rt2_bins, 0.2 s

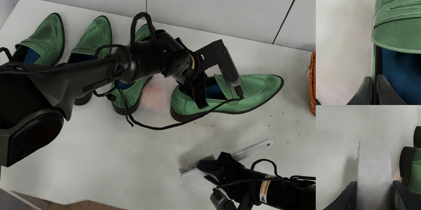R 241 -60 69, 24 82 -52, 21 48 85, 31. L 436 -1 133, 41 -28 -87, -82 -54 -21, 4. Camera 11 -3 763, 47 11 -88, 23 -97 0

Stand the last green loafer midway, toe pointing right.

0 128 128 128 128 128 128 255 103 144 125 125 127 104 255
